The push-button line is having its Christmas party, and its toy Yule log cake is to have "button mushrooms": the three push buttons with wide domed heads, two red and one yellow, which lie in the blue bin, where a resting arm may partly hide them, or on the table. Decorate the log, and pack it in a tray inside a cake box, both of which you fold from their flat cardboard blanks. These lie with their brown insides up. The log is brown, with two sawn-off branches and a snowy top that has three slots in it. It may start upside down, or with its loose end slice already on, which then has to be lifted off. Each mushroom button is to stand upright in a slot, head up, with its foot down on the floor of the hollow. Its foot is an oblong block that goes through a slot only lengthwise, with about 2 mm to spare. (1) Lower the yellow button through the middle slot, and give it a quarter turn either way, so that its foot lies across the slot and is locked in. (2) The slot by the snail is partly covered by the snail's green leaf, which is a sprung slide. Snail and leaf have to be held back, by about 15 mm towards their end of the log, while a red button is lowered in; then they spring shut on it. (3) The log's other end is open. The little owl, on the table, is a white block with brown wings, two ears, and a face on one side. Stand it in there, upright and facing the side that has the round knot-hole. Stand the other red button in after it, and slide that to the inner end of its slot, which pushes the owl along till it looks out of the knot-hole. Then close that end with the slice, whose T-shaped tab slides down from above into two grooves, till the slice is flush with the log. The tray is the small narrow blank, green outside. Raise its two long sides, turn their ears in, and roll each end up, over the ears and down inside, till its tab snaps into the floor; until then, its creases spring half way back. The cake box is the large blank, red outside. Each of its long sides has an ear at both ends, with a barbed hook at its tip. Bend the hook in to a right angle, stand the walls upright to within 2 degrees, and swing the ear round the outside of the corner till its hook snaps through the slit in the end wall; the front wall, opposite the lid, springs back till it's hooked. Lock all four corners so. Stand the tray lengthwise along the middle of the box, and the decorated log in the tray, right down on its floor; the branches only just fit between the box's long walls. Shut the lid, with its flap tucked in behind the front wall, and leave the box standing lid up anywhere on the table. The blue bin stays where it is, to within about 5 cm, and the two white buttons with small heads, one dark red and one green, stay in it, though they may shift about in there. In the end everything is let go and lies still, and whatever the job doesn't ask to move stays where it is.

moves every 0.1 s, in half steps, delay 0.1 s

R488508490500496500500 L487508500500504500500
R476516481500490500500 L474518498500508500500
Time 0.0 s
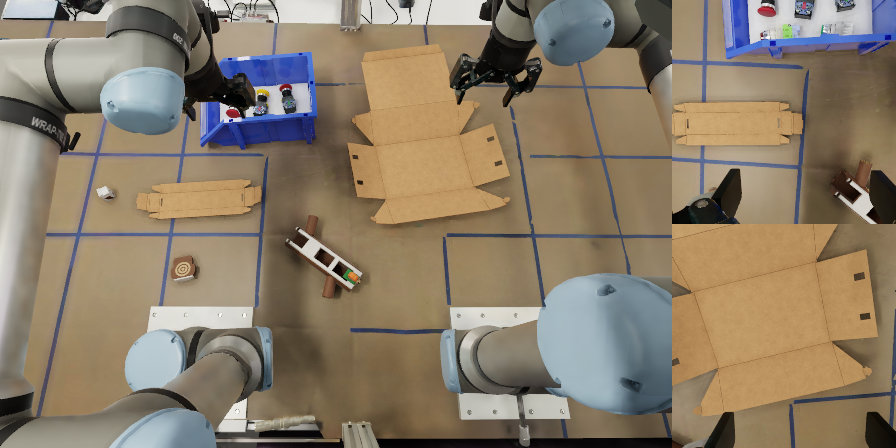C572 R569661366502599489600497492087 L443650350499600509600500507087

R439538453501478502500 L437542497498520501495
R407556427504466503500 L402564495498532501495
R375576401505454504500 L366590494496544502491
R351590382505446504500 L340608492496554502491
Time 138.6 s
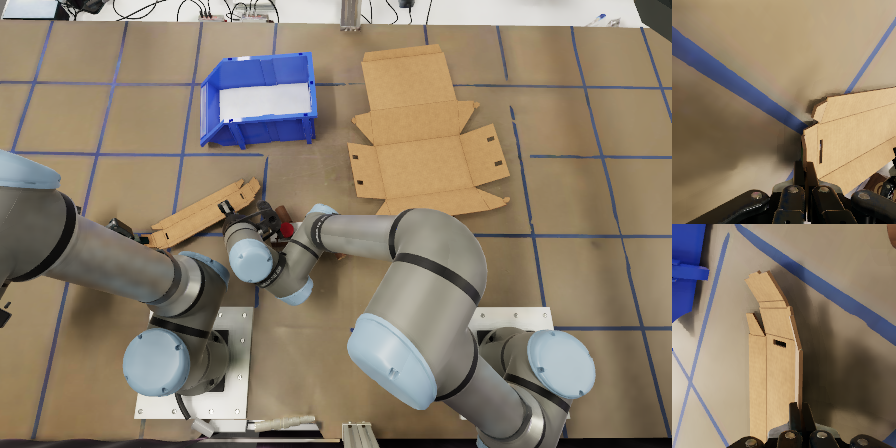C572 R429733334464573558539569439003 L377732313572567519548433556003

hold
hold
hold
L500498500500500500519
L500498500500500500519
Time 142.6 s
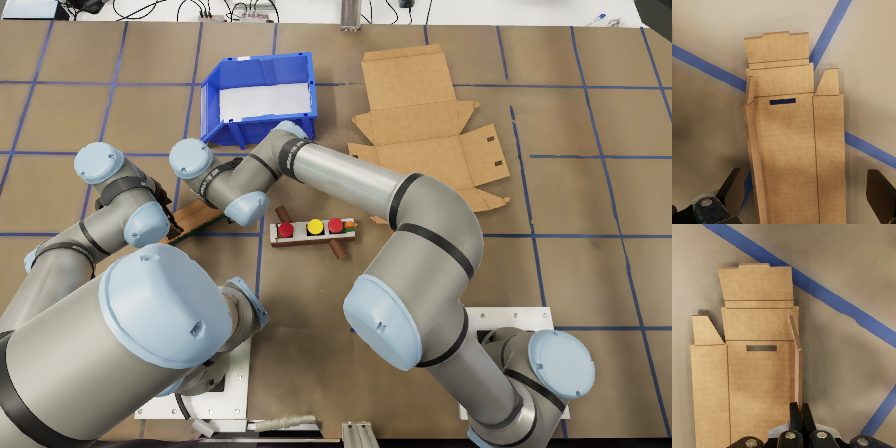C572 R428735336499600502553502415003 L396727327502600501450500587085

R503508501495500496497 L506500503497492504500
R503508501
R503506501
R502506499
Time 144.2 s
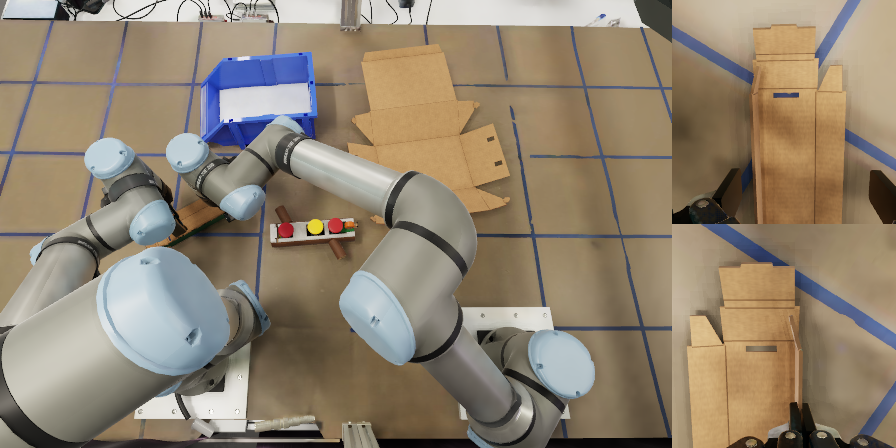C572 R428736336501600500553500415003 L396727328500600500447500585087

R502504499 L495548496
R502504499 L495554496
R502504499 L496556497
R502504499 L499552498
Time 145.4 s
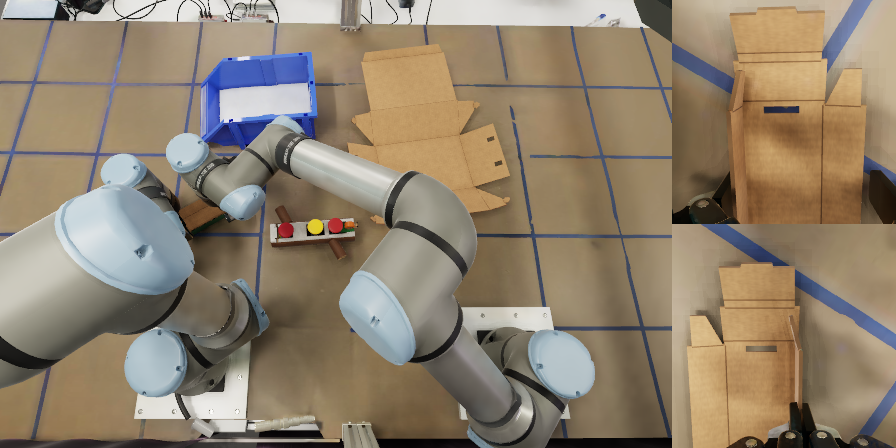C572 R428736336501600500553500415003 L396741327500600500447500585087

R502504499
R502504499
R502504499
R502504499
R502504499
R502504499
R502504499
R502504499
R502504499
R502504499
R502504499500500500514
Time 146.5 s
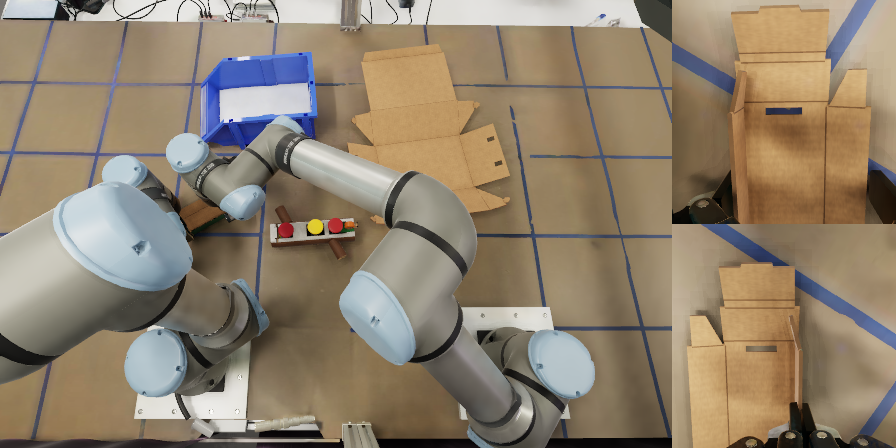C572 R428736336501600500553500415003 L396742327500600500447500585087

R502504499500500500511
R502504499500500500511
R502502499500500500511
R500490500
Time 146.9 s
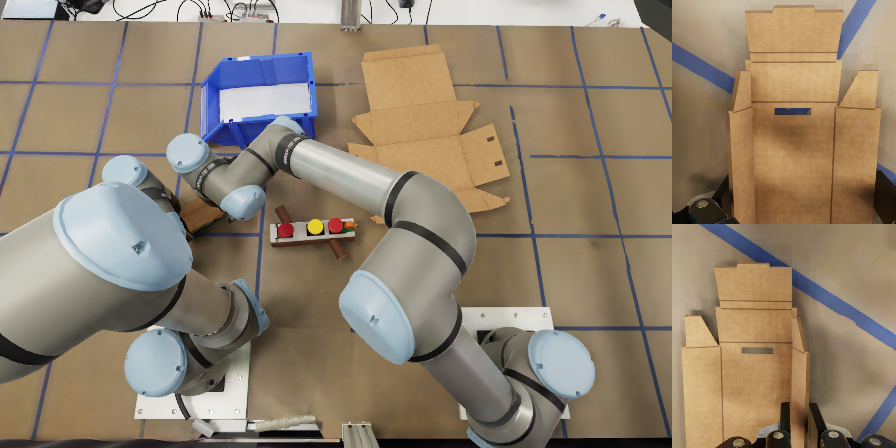C572 R428736336501600500553499415014 L396742327500600500447500585087

R500480500
R500450500
R500422500
R507408517501500502514
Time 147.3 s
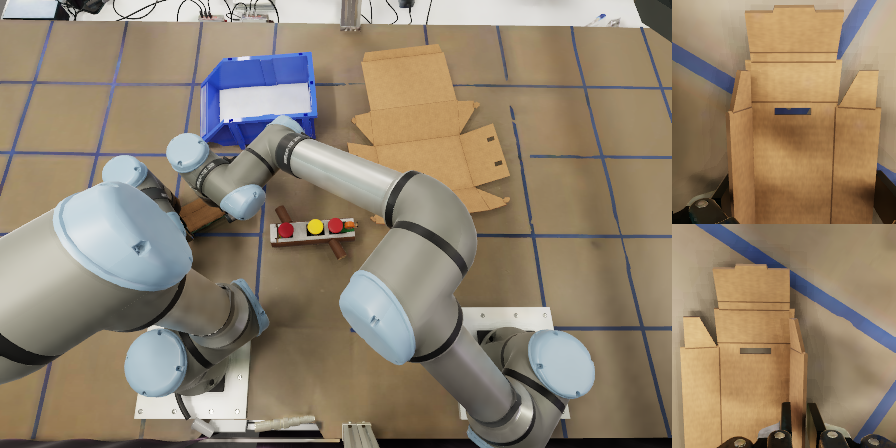C572 R428734335501600499553499415014 L396742327500600500447500585087

R512404532501500502514
R525424555501500502535 L501490502
R533444571501500502535 L501480502
R535462574501500502535 L500466500
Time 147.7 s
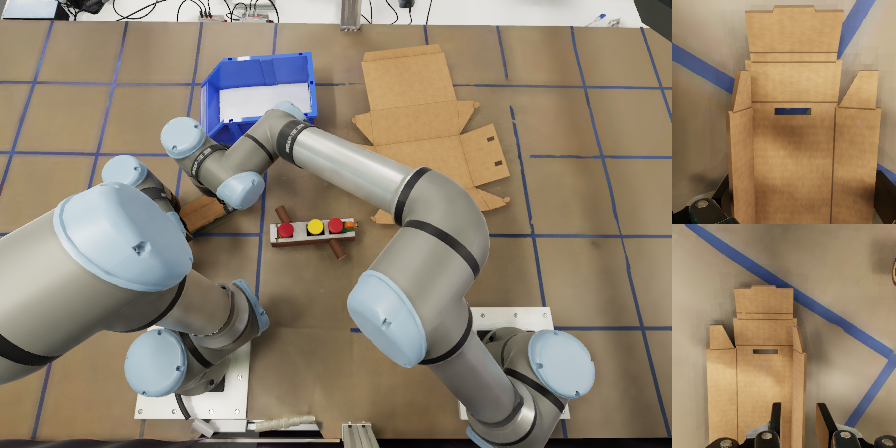C572 R430725340501600499553499415028 L396741327500600500447500585087

R535474570501500502534 L500454500
R527480556501500502523 L500456500
R521484543501498502517 L500462500
R513488529501498502505 L500474500500498500475
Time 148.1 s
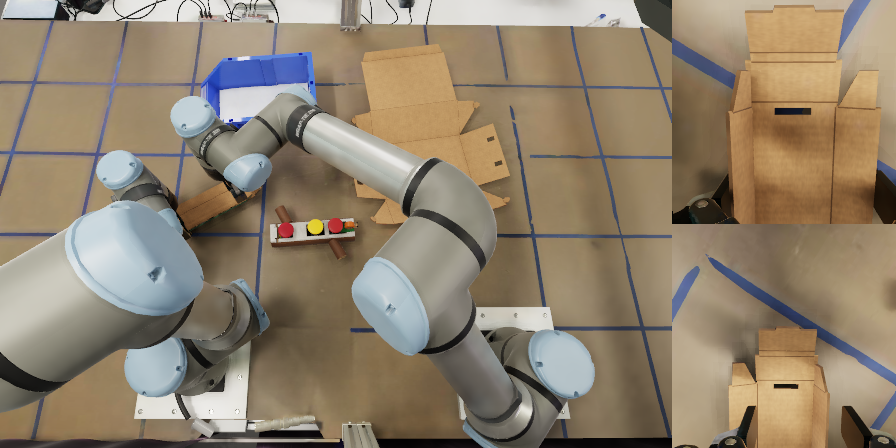C572 R435723347501600499553499415062 L396736327500600500447500585087

R505488518 L500484500500498500475
R501490511 L500492500500498500475
R499490507 L500496500
R499492503 L500498500500500500483
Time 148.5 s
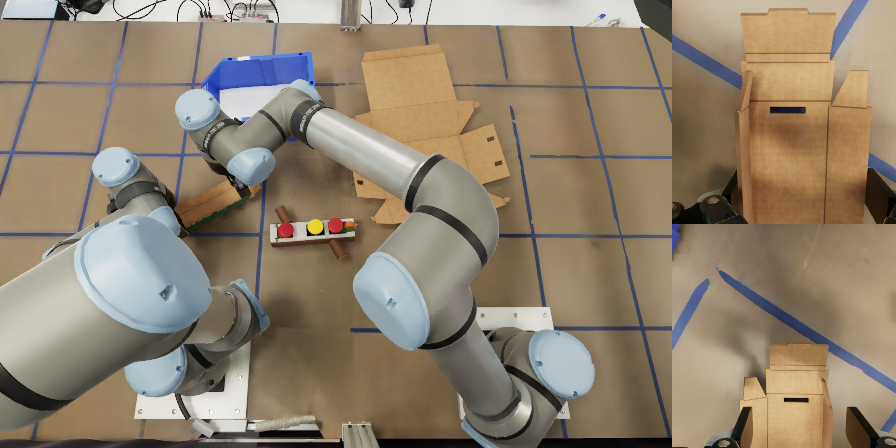C572 R435722349501600499554499416066 L396734327500600500447500585064

R499492503
R498494501
R498494501
R498496501
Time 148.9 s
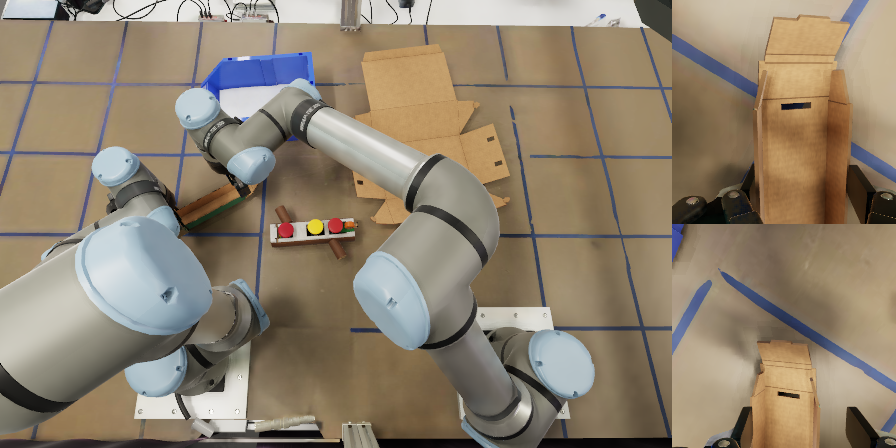C572 R435722350500600499554499416066 L396734327500600500447500585062

hold
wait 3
L503504494
L508506489
L509514486
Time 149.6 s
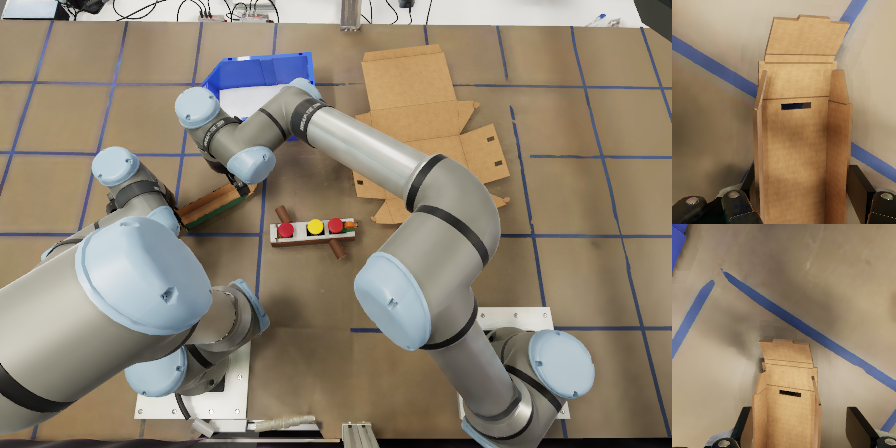C572 R435721350500600500554500416066 L396734327500600500447500585062

L509520486
L506524490
L505530493
L504528495
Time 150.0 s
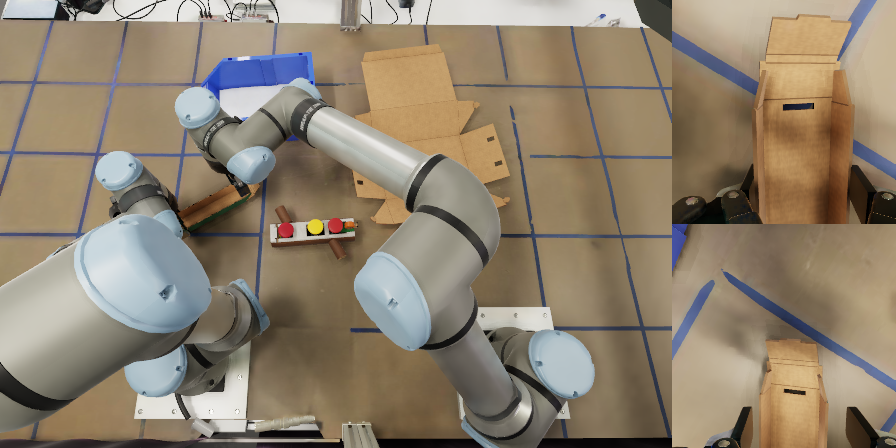C572 R435721350500600500554500416066 L396736326500600500447500585063

L503524496
L501516497
L501510497
L501506497500498500493
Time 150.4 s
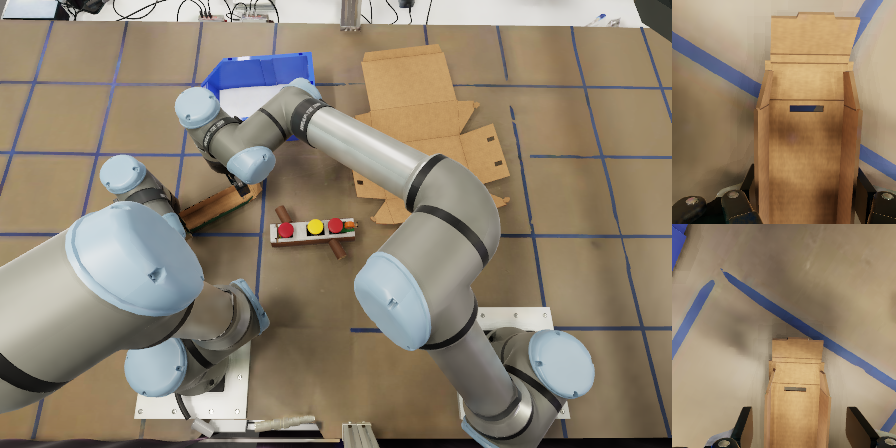C572 R435721350500600500554500416066 L397739326500600500447500585063

L501504497500498500493
L501502497500498500493
hold
hold
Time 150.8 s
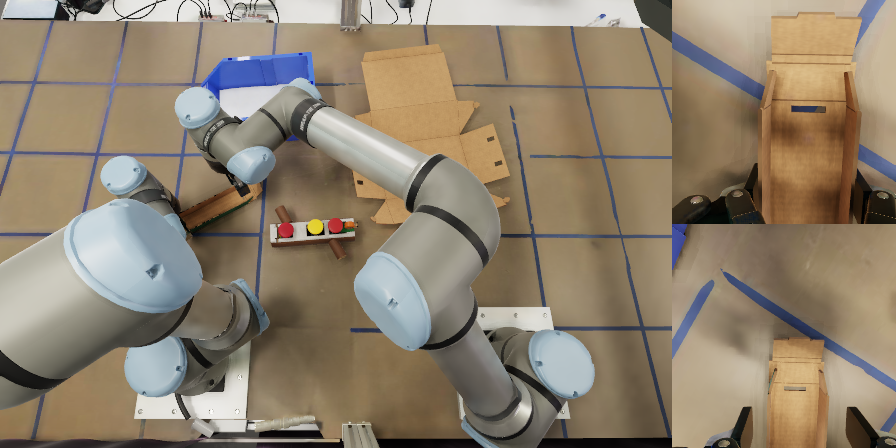C572 R435721350500600500554500416066 L397739326500600501446499584056

hold
hold
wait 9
R503506501
R505514502500502500500
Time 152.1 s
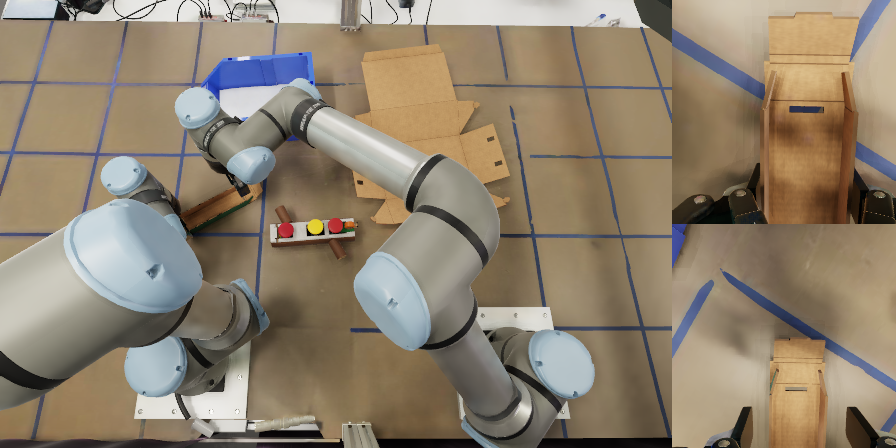C572 R435721350500600500554500416066 L397739325500600500446500584056

R514536506
R524556507500504500500
R524566507
R522572507
R514566506
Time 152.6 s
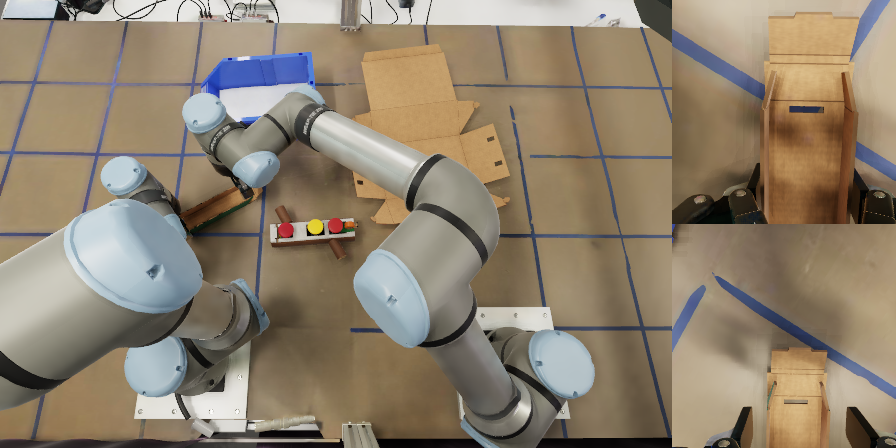C572 R437728350500600500553500415066 L397739325500600500446500584056

R509558504
R506546503
R505534502
R503522501
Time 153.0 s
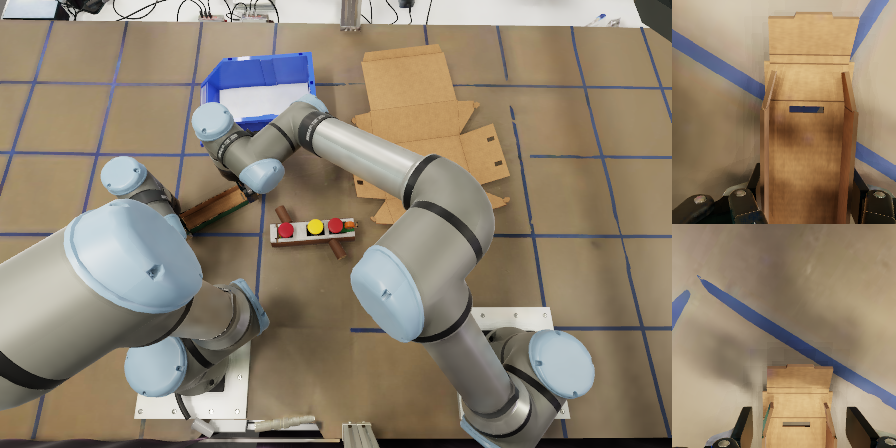C572 R438734351500600500552500415066 L397739325500600500446500584056

R503514501
R503508501500502500460
R503504501500502500460
R503504501500502500460
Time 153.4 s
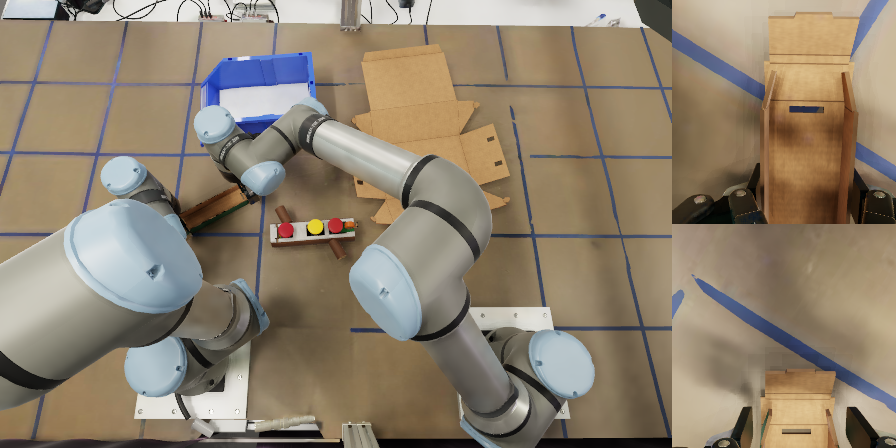C572 R438735351500600500552500415065 L397739325500600500446500584056

hold
R501502502500500500460
R500500500500500500474
R500500500500500500483
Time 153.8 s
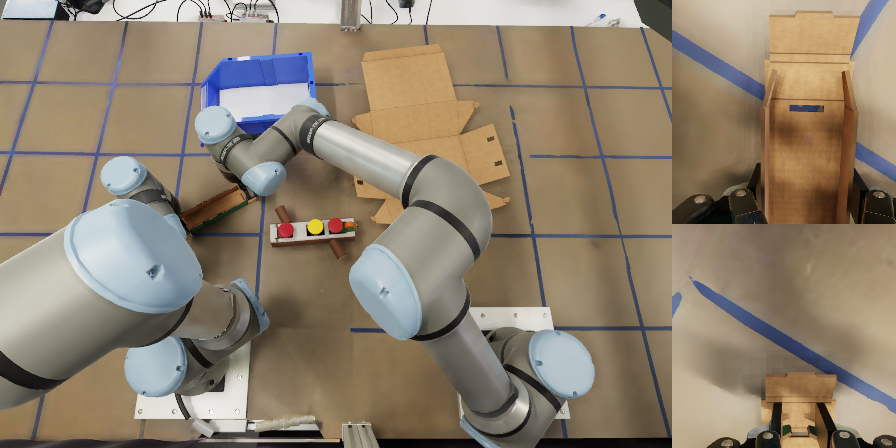C572 R439736351500600500552500414025 L397739325500600500446500584056

R500498500500500500483
hold
hold
hold
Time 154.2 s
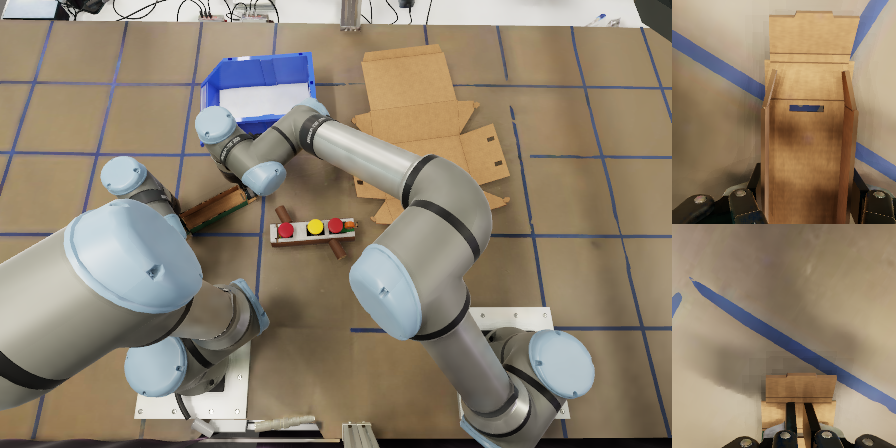C572 R439736351500600500552500414008 L397739325500600500446500584056

R500490500
R501480502
R504458503
R506434508
R512436510490522503500
R517444511478546505500
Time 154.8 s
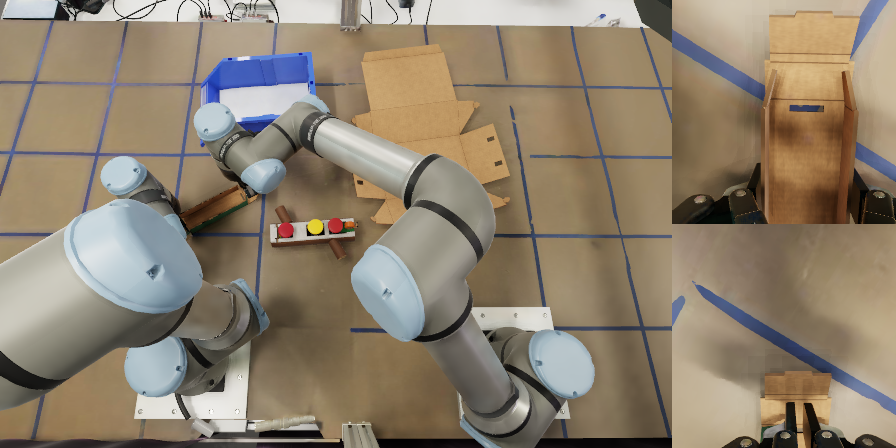C572 R440732351500600499551499414008 L397739325500600500446500584056

R521462514468570508495
R526474515460586510495
R528482519456596512493
R531486520454600511492
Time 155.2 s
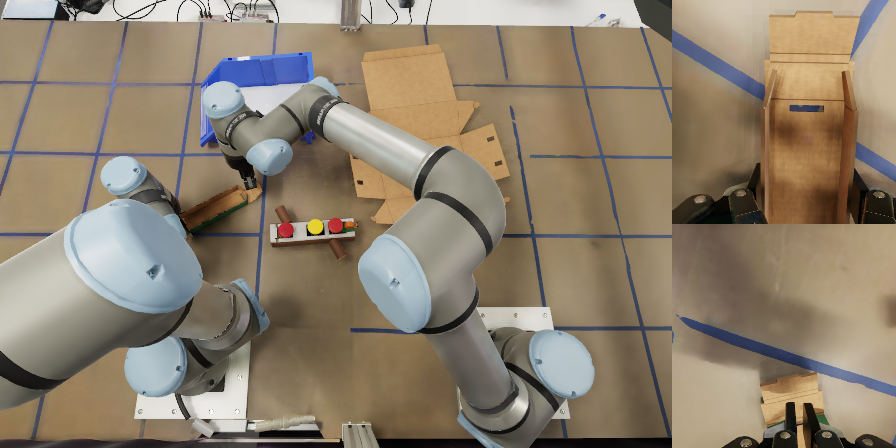C572 R443728352495599486524488404003 L397739325500600500446500584056

R529488521452602512500
R530492518452602512500
R528494519452602512500
R527494517452604512500
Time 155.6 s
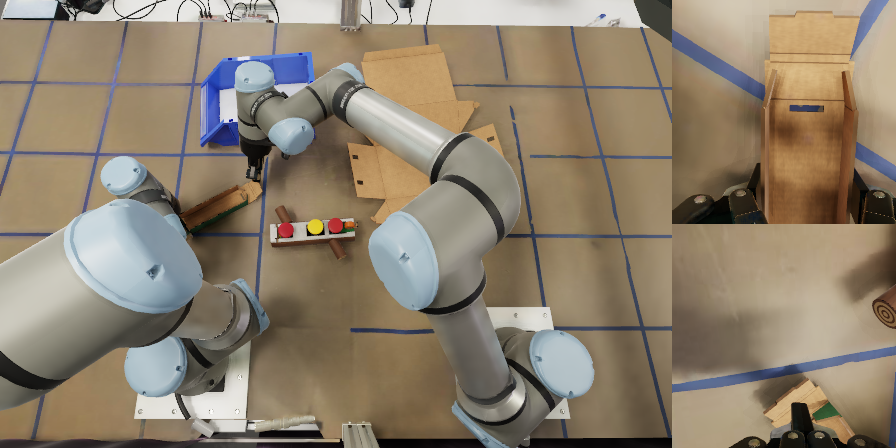C572 R446727355481594472484469406000 L397739325500600500446500584056

R525496518452604512500
R525496518450604513500
R522500516450604513500
R519502515450602513500
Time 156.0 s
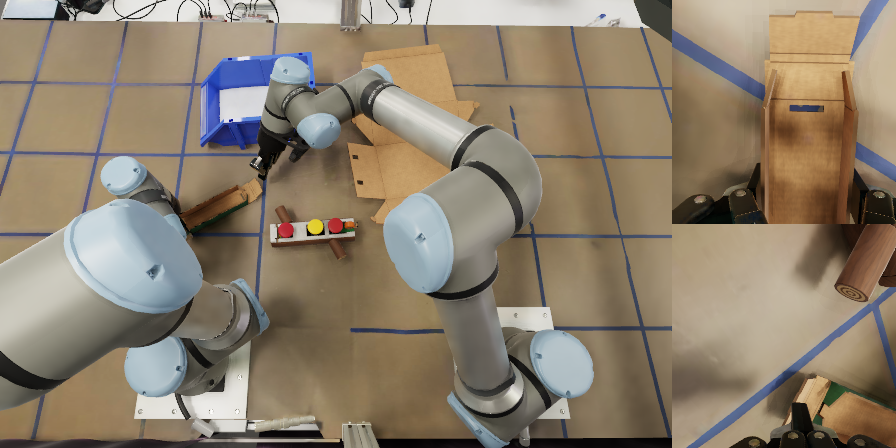C572 R449728357463586466450450429000 L397739325500600500446500584056

R515516512463578511500
R512528510474554507500
R507538505487532505500
R502542504493516504500
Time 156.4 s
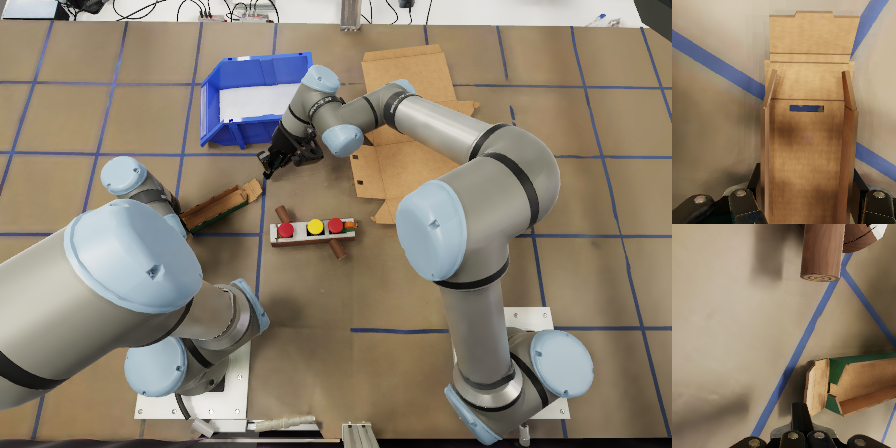C572 R451730358449580467434439456000 L397739325500600500446500584056

R500542500496508502500
R497536499
R497524499
R499514498
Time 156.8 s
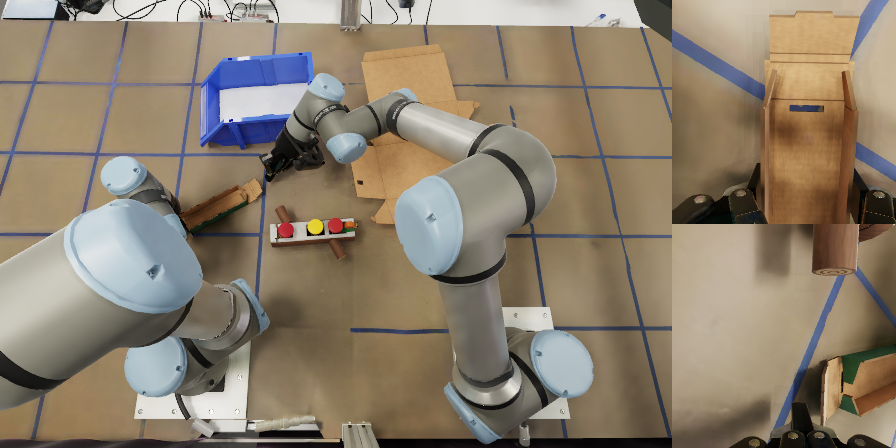C572 R451734358447579468433438459000 L397739325500600500446500584056

R500508500
R500504500
hold
hold
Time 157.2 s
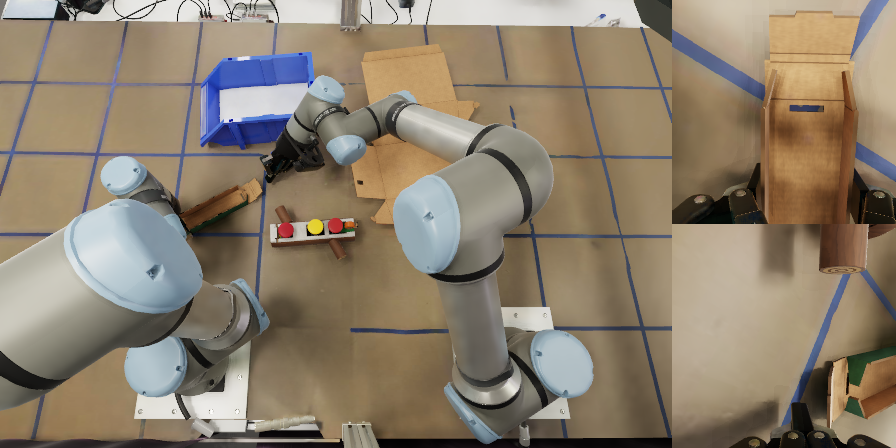C572 R451735358447579468433438459000 L397739325500600500446500584056

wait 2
R490502494
R480504488
R480504488
R471498484
R467492481
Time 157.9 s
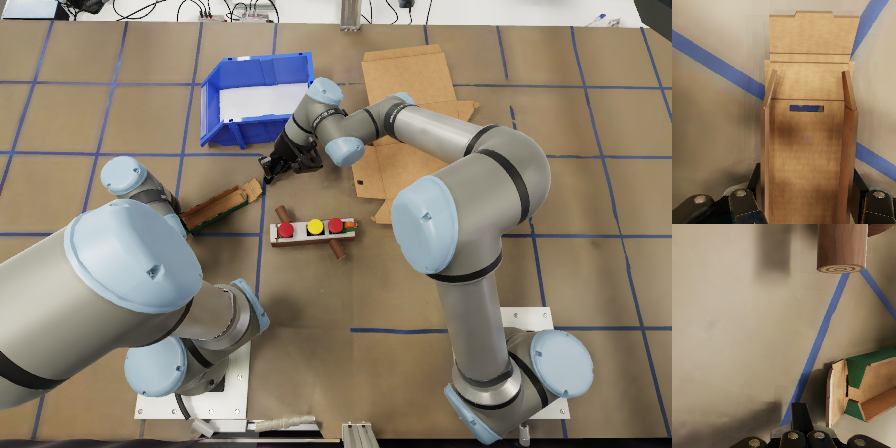C572 R449736357447579468433438460000 L397739325500600500446500584056

R472492485
R470488482502498499500
R468484483503498496500
R474486485
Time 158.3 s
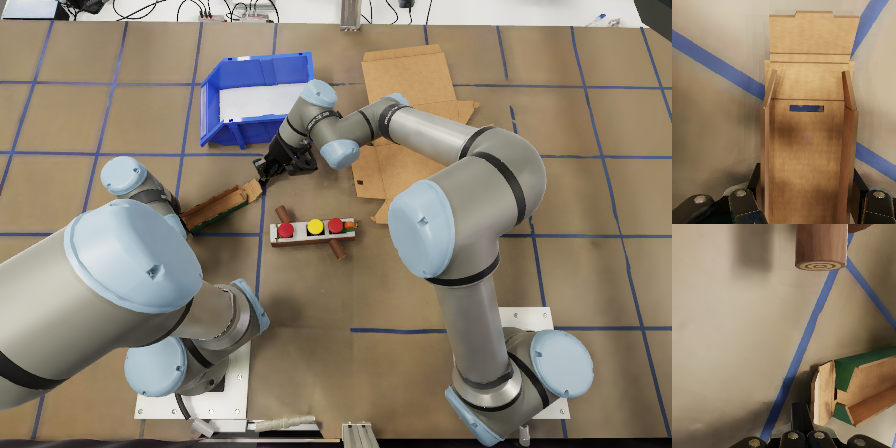C572 R446735355447579468433438459000 L397739325500600500446500584056

R471482484
R470480482503500494500
R475482486
R484486491504500495514
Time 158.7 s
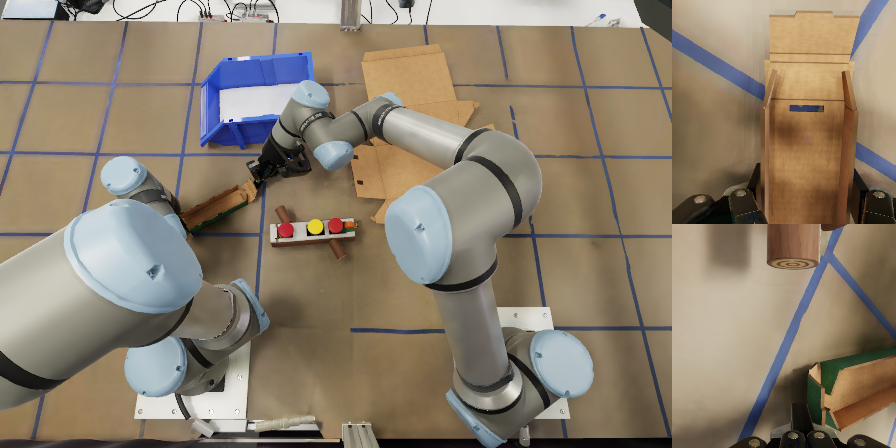C572 R443734353449580468431440459000 L397739325500600500446500584056

R491490496504500495513
R497496499503500496527
R499498503503500496526
R492498498504500498514
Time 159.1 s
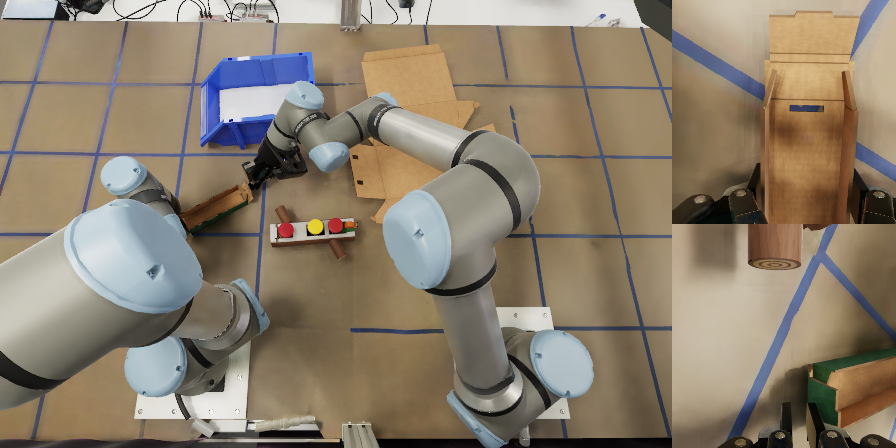C572 R442733353451581469430442458014 L397739325500600500446500584056

R487498493502500499513
R481498490
R478498489
R480498488
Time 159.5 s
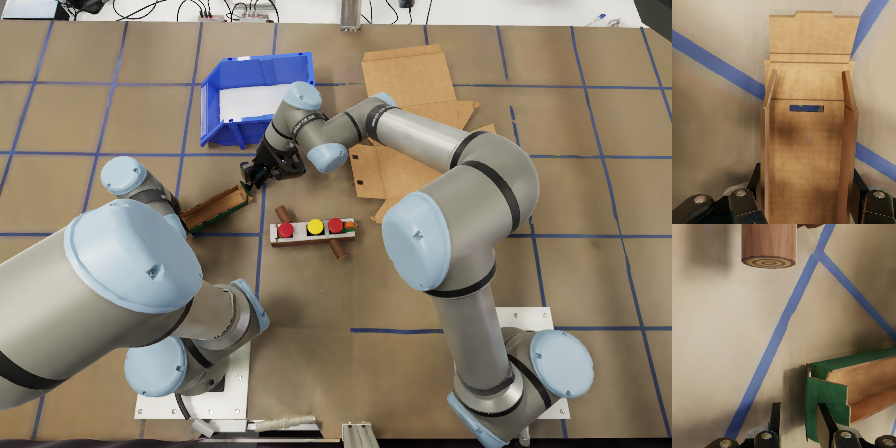C572 R441733352451582470430442458027 L397739325500600500446500584056

R480498488
R481498490
R483498489
R484498491
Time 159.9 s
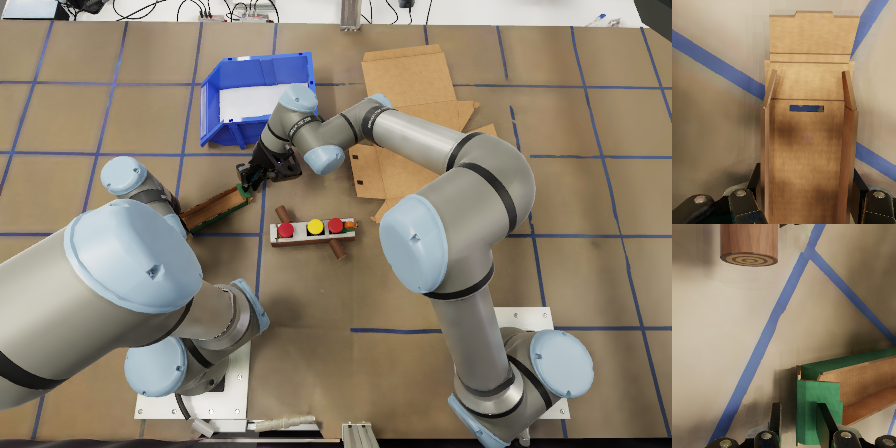C572 R439733351451582470430442458027 L397739325500600500446500584056

R485498492
R486498491
R487498493
R487498493
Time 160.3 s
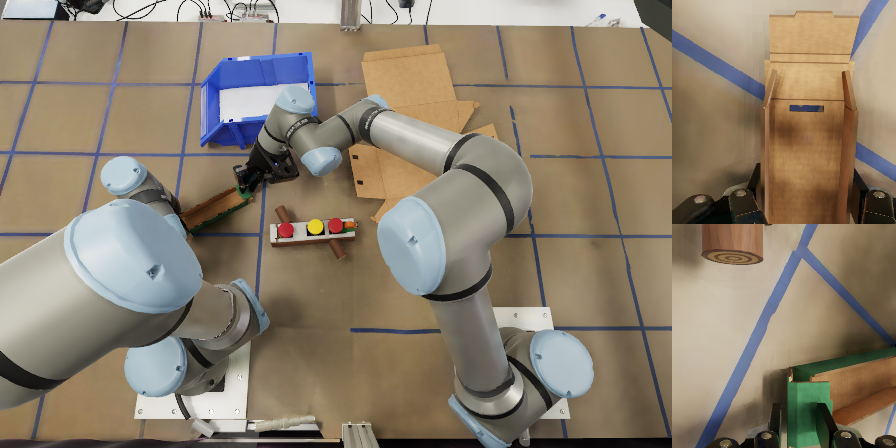C572 R437733350451582470430442458027 L397739325500600500446500584056

R490498494
R490498494
R490498494
R491498496
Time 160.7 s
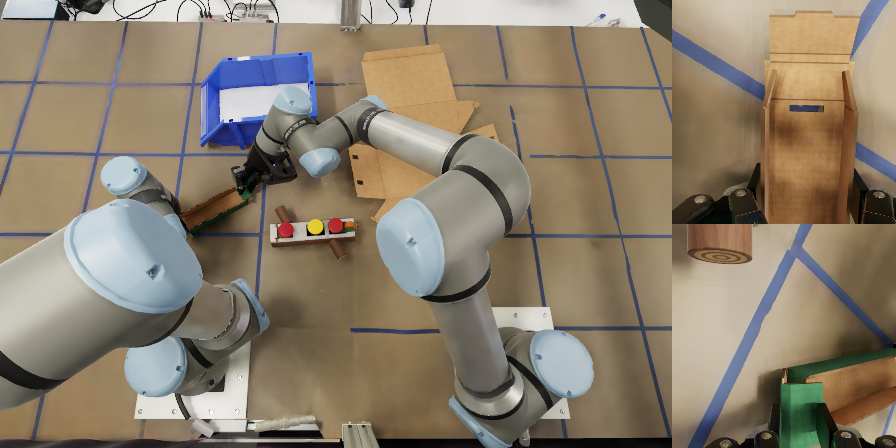C572 R436733349451582470430442458027 L397739325500600500446500584056

R491498496
R491498496
R490498494
R490498494
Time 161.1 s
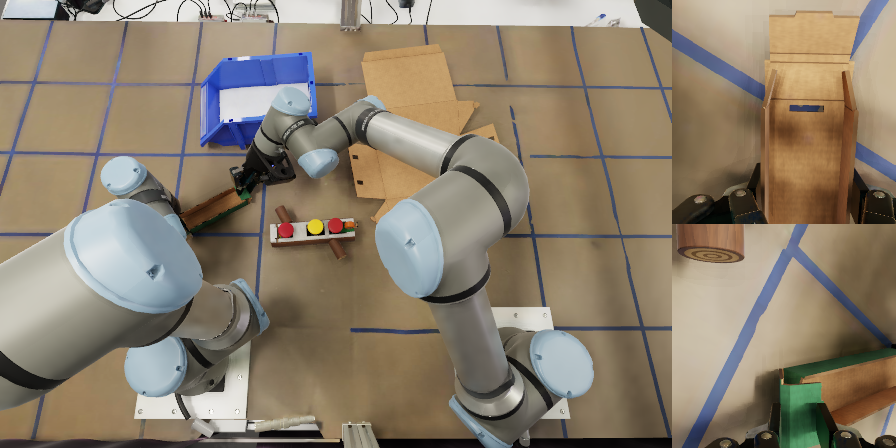C572 R435733349451582470430442458027 L397739325500600500446500584056

R490498494
R490498494
R491498496
R494498497
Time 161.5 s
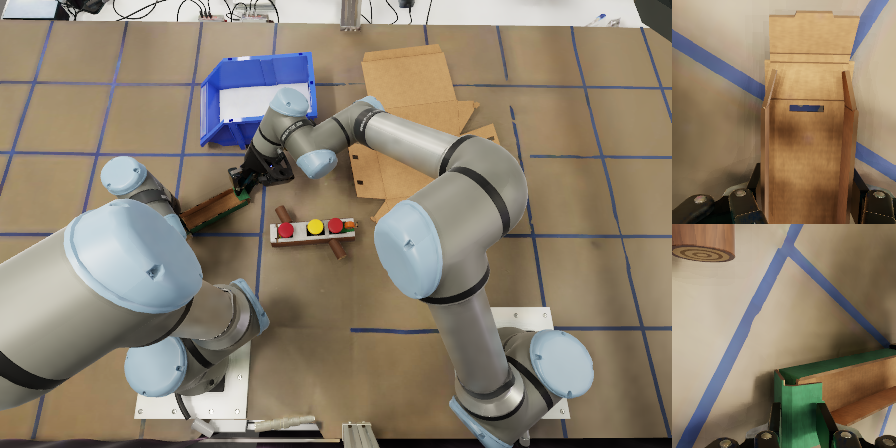C572 R434733348451582470430442458027 L397739325500600500446500584056

R495498498
hold
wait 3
R499502498508500489500
R499504498514500479500
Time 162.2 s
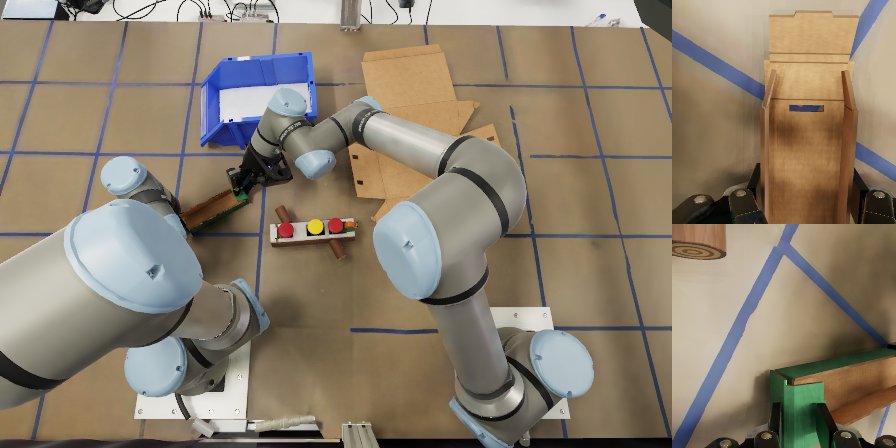C572 R434733348451582470430443458027 L397739325500600500446500584056

R499504498515500476500
R499504498517500473500
R497502499518500470500
R497500499518500470500
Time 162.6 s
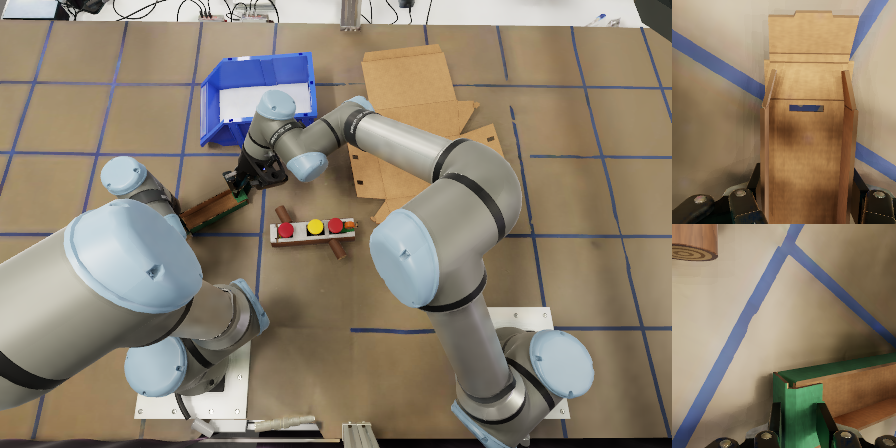C572 R433734348460588475424453454027 L397739325500600500446500584056

R497500499521500466500
R497502499521500466500
R499504498519500467500
R500506500521500466500
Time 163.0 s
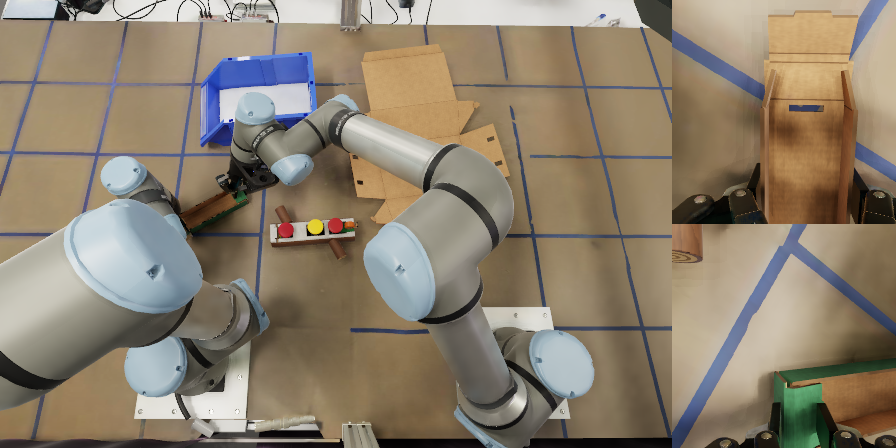C572 R433734347473595483419468451027 L397739325500600500446500584056

R500506500522500464500
R500506500519500467500
R500506500522500465500
R502506499523500463500
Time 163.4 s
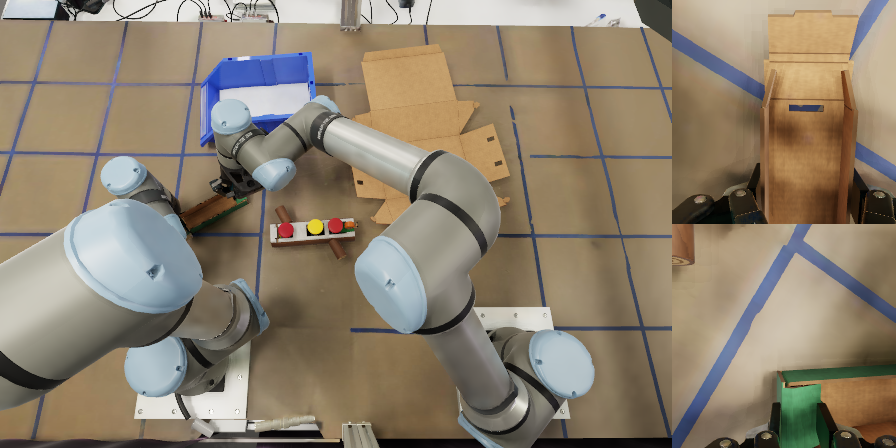C572 R433735347486599491416484449027 L397739325500600500446500584056

R502504499519500467500
R502504499515500476500
R502502499508500485500
R503502501505500493500
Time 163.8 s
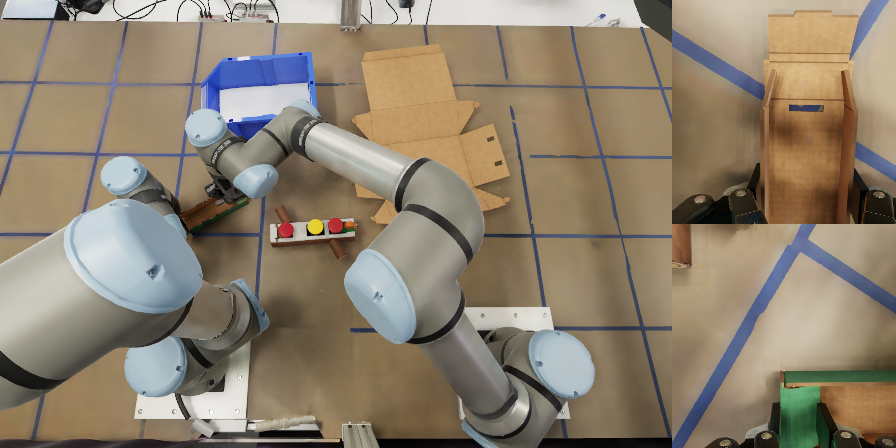C572 R433735347499600499415498448027 L397739325500600500446500584056

hold
hold
hold
hold
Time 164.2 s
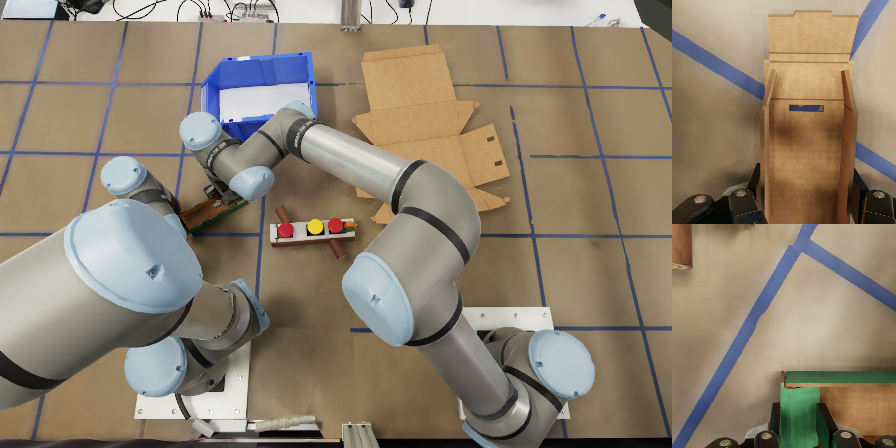C572 R433735347500600500415500448027 L397739325500600500446500584056

R501502502500500500491
R503504501498500501491
R504504503498500501491
R505506502
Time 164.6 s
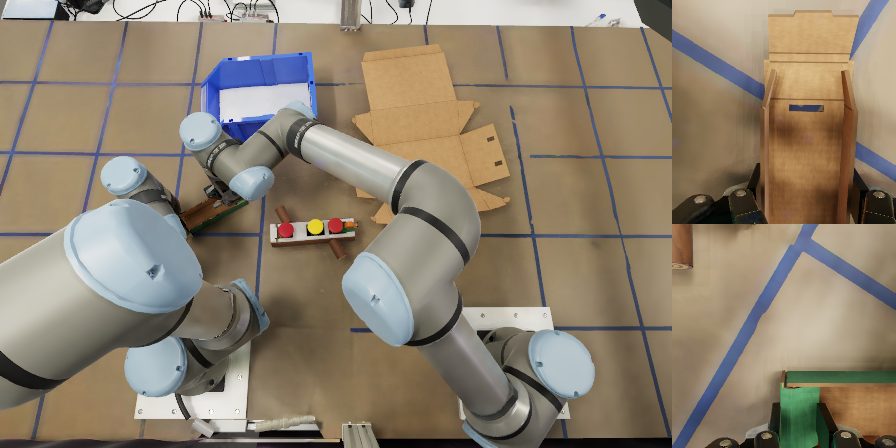C572 R433735347500600500415500448019 L397739325500600500446500584056

R505506502
R505504502
R504502503
R505502504500500500482
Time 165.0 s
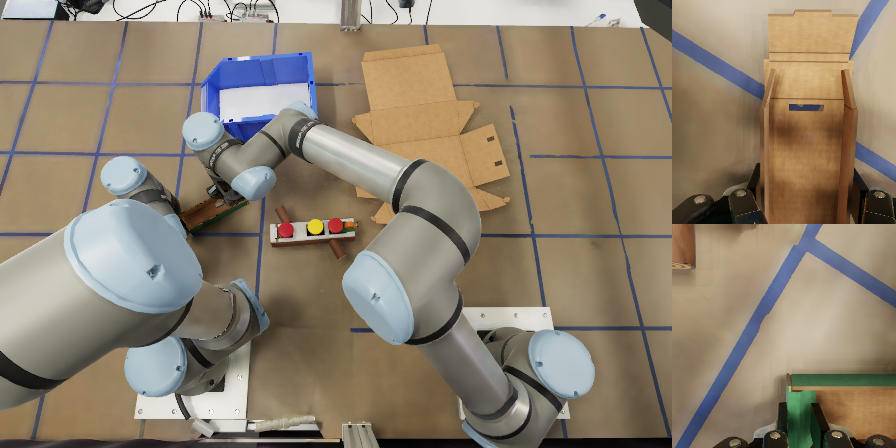C572 R434736348500600500415500448018 L397739325500600500446500584056

R505500504500500500482
R505500504502500499482
R506500506
R504500503500500500491
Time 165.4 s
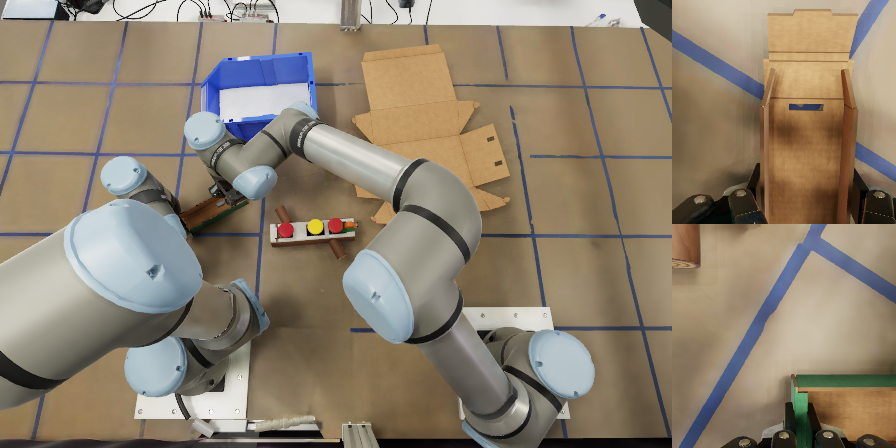C572 R434737348500600500415500448009 L397739325500600500446500584056

R504498503500500500491
R504498503500500500491
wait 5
L500500500500500500514
L500500500500500500514
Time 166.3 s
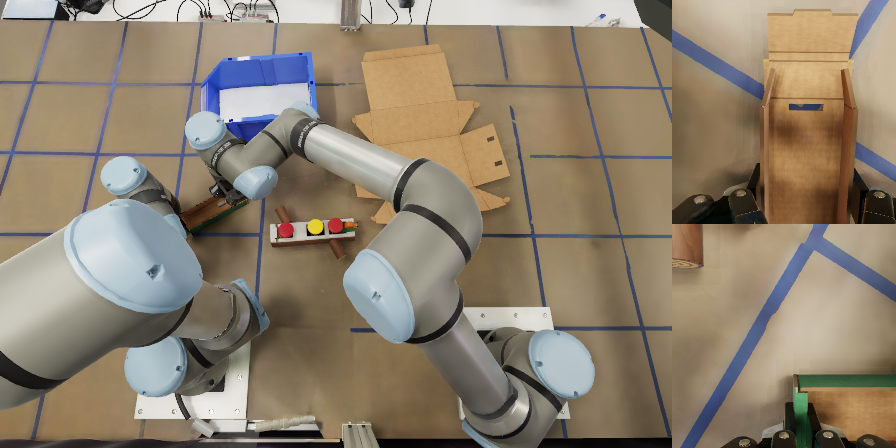C572 R434737348500600500415500448009 L397739325500600500446500584056

L500500500500500500514
L500500500500500500514
L500482500500500500506
L500462500
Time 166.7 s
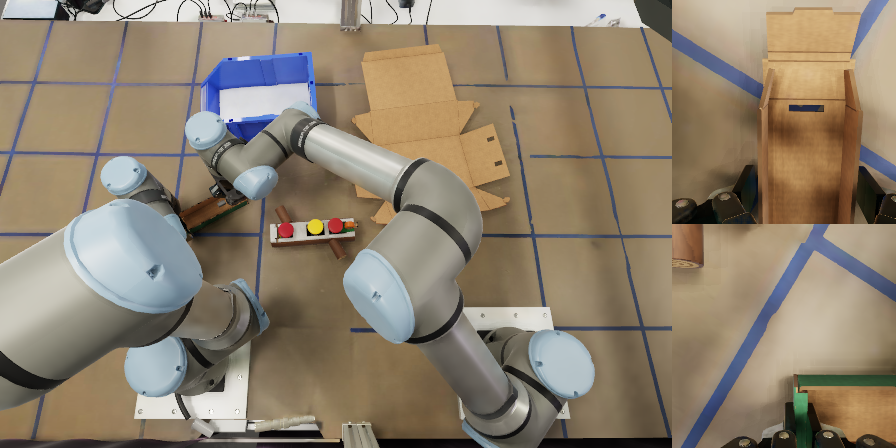C572 R434737348500600500415500448009 L397739325500600500446500584070

L481428490
L462400479500502500500
L439398467
L425404456500504500500
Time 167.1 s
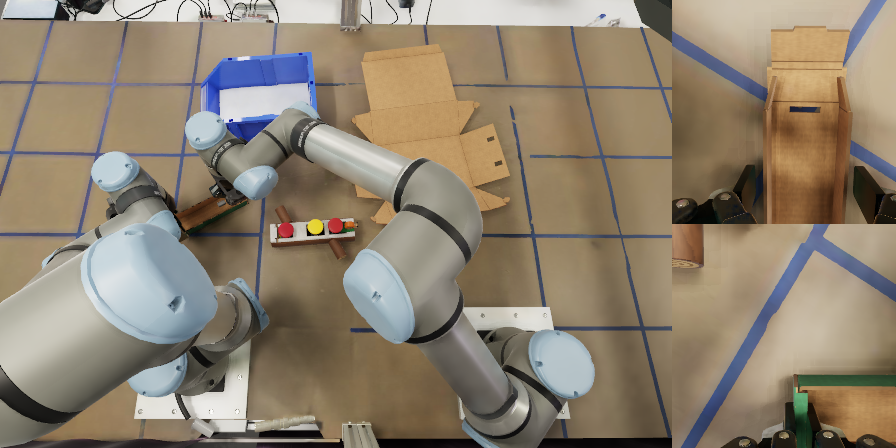C572 R434737348500600500415500448009 L394731324500600500446500584070

L430426458
L440446464
L460466476
L475480486
